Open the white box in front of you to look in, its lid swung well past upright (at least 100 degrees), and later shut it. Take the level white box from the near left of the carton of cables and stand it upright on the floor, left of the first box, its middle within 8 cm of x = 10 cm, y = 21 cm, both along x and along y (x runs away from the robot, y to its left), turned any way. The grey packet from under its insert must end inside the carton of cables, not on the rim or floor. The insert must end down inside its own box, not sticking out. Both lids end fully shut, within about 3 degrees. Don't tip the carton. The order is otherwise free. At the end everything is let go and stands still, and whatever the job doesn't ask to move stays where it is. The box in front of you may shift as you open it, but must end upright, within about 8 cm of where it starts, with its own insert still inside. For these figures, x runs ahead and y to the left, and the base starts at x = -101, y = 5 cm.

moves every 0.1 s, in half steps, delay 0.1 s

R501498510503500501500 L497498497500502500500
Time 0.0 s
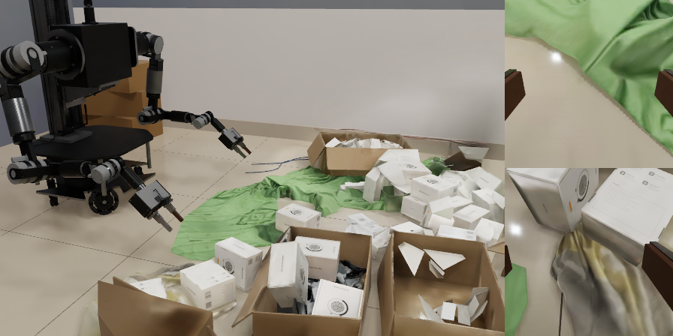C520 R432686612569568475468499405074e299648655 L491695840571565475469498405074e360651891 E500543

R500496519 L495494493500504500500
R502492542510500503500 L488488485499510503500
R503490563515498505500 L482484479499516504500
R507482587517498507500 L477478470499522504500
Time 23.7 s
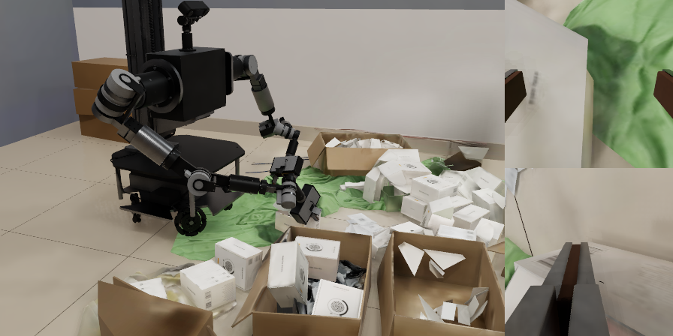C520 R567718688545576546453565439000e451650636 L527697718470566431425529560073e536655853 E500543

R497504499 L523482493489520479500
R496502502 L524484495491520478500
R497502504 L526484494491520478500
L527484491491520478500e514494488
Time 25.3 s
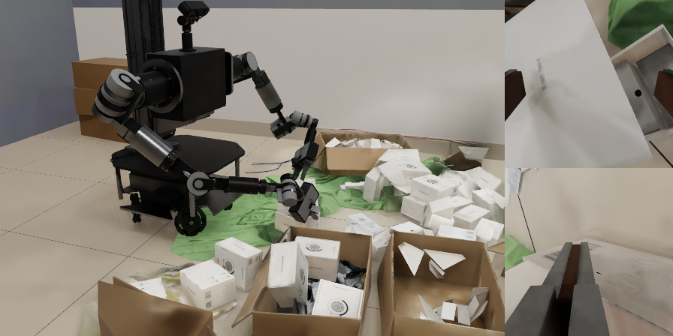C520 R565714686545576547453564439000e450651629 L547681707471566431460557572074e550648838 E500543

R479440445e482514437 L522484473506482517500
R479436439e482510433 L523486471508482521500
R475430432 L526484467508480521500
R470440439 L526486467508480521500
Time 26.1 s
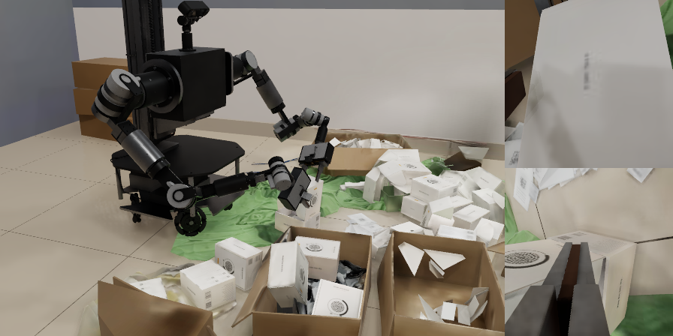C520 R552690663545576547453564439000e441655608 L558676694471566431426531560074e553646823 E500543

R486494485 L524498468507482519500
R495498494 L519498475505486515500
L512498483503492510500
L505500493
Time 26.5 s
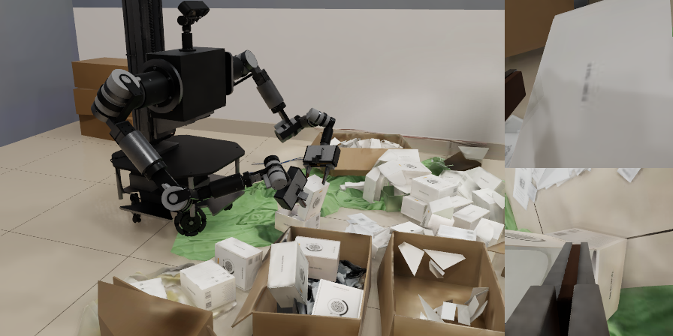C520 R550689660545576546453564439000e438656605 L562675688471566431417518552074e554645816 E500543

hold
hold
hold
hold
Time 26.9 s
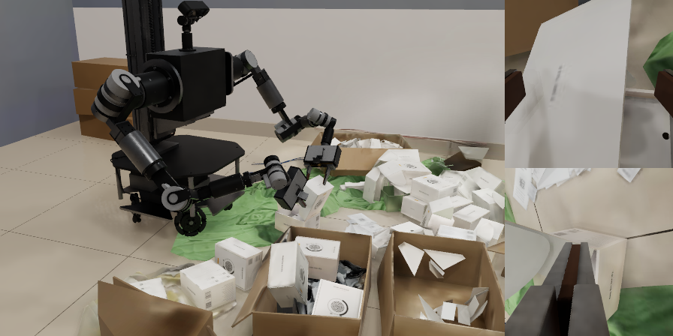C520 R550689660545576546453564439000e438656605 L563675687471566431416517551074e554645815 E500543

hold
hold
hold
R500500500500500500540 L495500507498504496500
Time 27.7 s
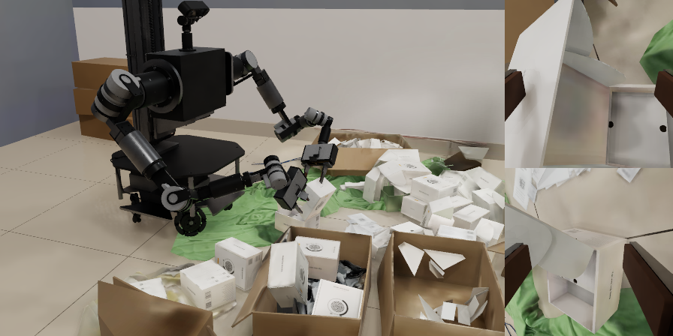C520 R550688660545576546453564440061e438656605 L559675691471566431422526557074e554646820 E500543

R500500500500500500505 L463508543491520478500
L466512539491520478500
L470516538491522478500
L471518532491522478500
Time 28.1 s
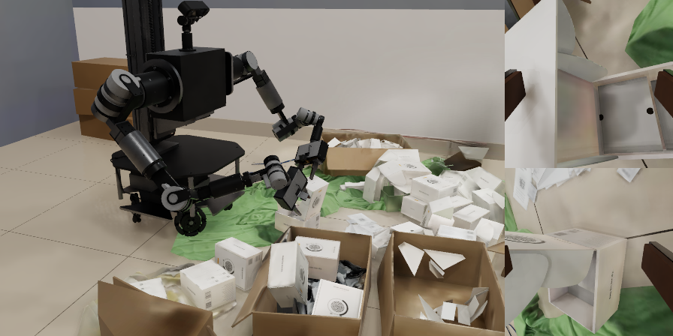C520 R550688660545576546453564440074e438656605 L552676700471566431438542566074e552648830 E500543

L470522529492522479500
L467524523492522479500
L466526517491522478500
L464530513491522478500
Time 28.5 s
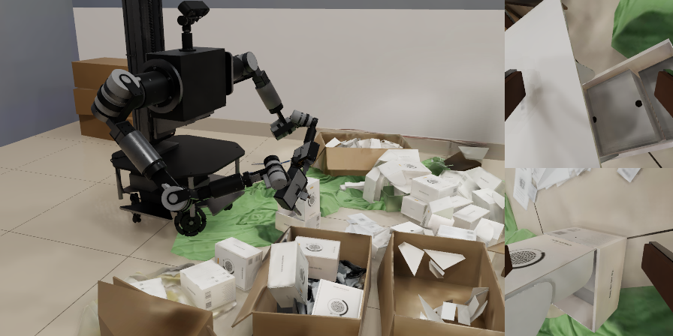C520 R550688660545576546453564440074e438656605 L545680705470566431458556572074e549649837 E500543

L463532512491520478500
R499502498 L465534511492520479500e469526513
R499500498 L466536513492522479500e465526511
R498498496 L469536509489522479500
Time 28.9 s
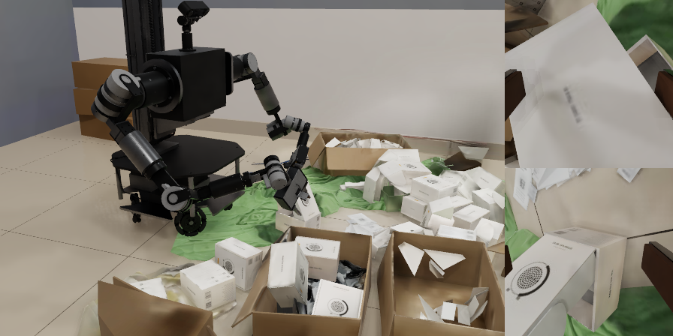C520 R549688660545576546453564440074e438656605 L537687708471566431481566572074e545653841 E500543

R497498495 L471540510491522478500
R496496493500498500500 L471544510492522479500
R496496491 L473544509492522479500e464524509
R496494488500498500500 L478542513493518481500e456528511
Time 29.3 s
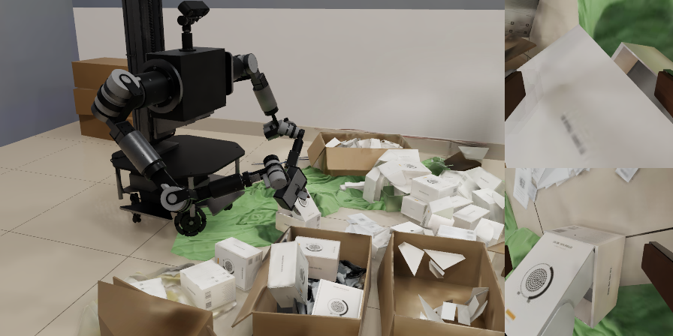C520 R549687659544576547453564439074e438656604 L531696709470566431505573568074e541655844 E500543

R496492487500496500500 L477536512493514486500
R495490485 L479516521497510490500
R493490481499496498500 L482496531499506494500
R492488479 L488476530e477508525
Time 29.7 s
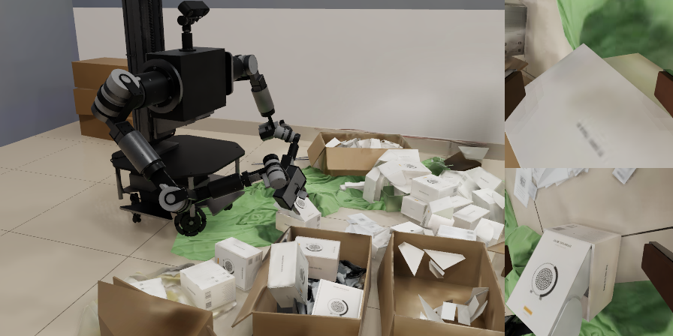C520 R547685656543576548455564438074e438656601 L527700713470567432519574564074e535658847 E500543

R491486478500496500500 L493462526e480508519
R490484476500494500500 L499446507499498503500
R492484475500494500500 L507438496
R491484473500494500500 L509450487501492506500
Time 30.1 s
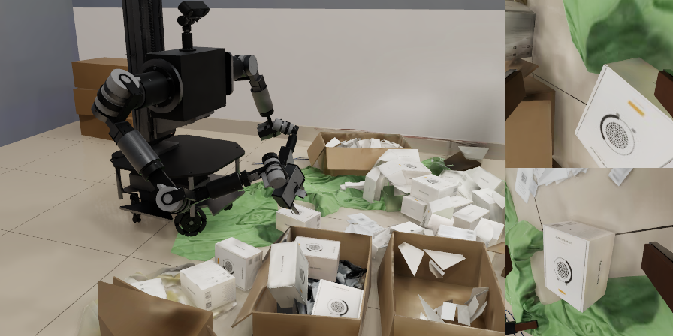C520 R545682651542576550457565437074e437655597 L526691717470567432519574564074e534658850 E500543

R488482472500494500500 L509464482504486513500
R489480470499494498500 L509474478506480521500
R488478468499494498500 L511478472508472525500e496510470
R487478466500494500500 L511474463510466533500
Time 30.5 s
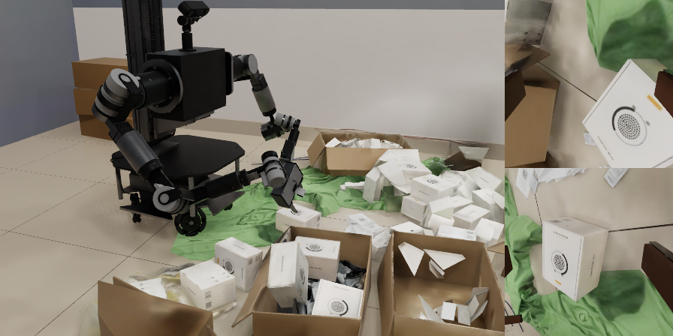C520 R543678645539576551460565435074e437653593 L528683713471566431500573569074e538657845 E500543

R488480468500494500500 L513472458510462538500
R488480468500494500500 L514470457513458538500
R489480470500494500500 L514470457513458540500
R490482471499494498500 L515468454511460539500
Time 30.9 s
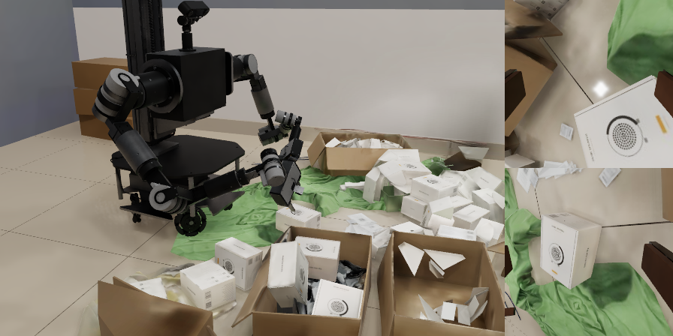C520 R540673638537576553463565433074e437650588 L531677705473564428458559569074e534661834 E500543

R489484474499494498500 L516470456511458539500
R490486476 L514470457511458539500
R491486478500496500500 L513470455512460541500e488504436
R492488479e504496498 L513468455512460541500e492500435
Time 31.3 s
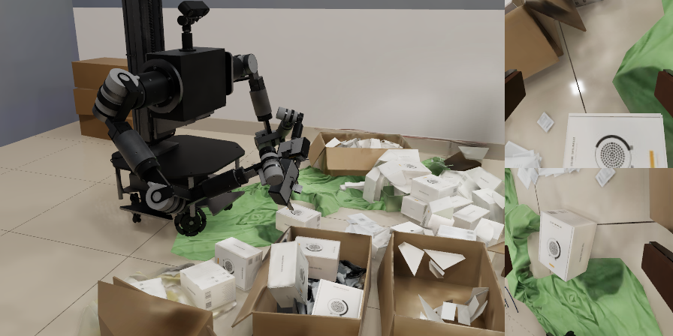C520 R537669633535576555466565432074e436649584 L534671695477564426423534553074e529664820 E500543

R495488480500496500500e504498498 L514468457512458538500
R496490487 L514470457512458538500
R496490487500496500500 L513468455512458541500
R494494487 L513470458511462539500
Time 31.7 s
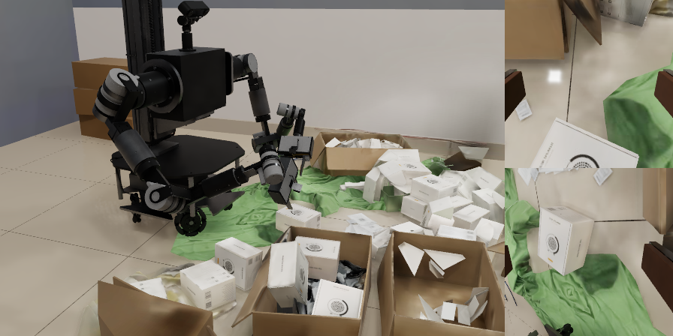C520 R536667629533576556468565431074e437648583 L538664686481565426404502526074e526663805 E500543

R496494488 L513472460511464535500
R498496492 L511476468508470530500
R497496495499498498500 L508480471505476524500e513486471
R498498496 L506488481505484515500e526486494
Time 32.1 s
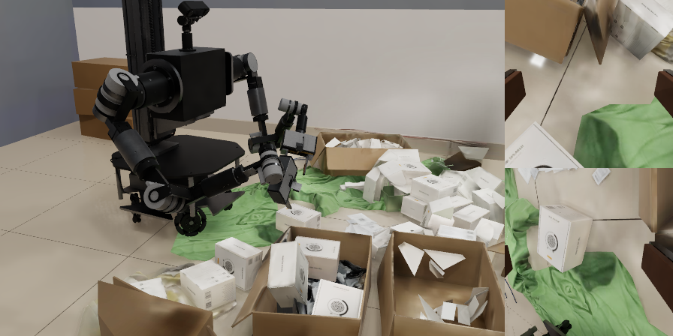C520 R535665627533576556469565430074e437647582 L540658678484566426403476500074e523661792 E500543

R498500496 L504494491504490507500
L503498496
Le509498504
Le510498506
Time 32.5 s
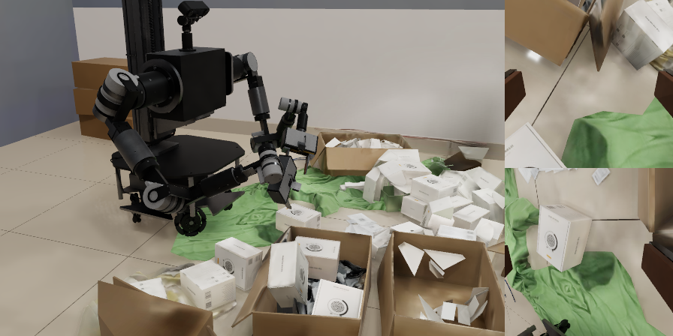C520 R535665627533576556469565430074e437647581 L541657676485566427405470493074e525660791 E500543

hold
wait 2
B506498497
B511498494
B516498492
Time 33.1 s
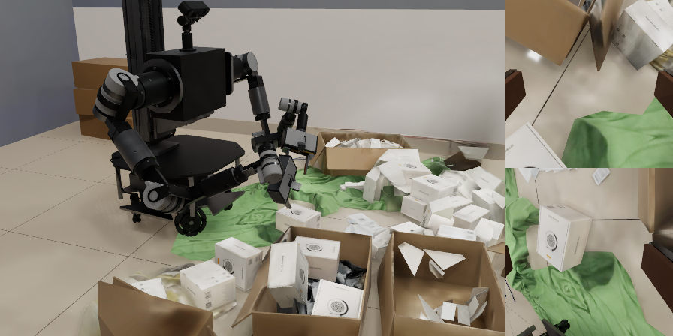C520 R535665626533576556469565430074e437647581 L541657676485566427405470493074e527659791 E500543

B519497490
B520497489
B520497489
B520497489
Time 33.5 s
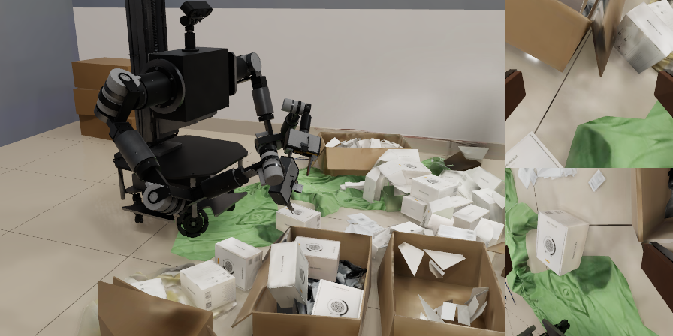C520 R537665622534576555468565431074e438647579 L544657672484566427405470495074e531659787 E500543

B520497488
B521497488
B521497488
B521497488
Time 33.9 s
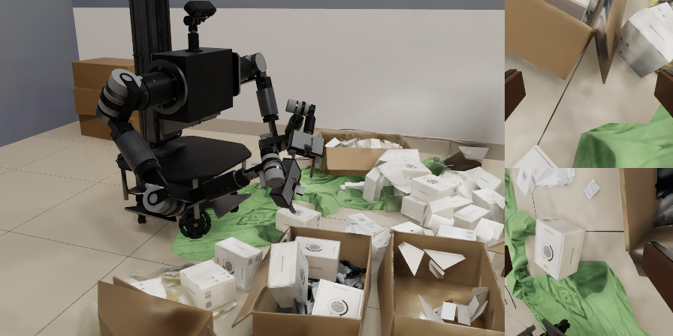C520 R538665617535576555467565431074e438647576 L547657667482566427405470497074e536659782 E500543

B521497488
B520497488
B520497488
B520497488
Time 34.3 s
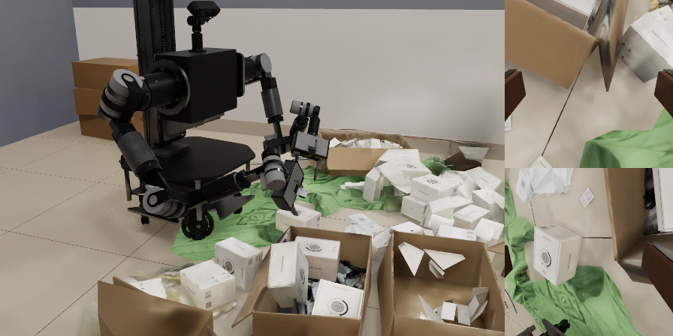C520 R540665612536576554465565432074e439647573 L550657661480566428404470499074e542659777 E500543

B520497488
B521497488
B521497489
B521497489
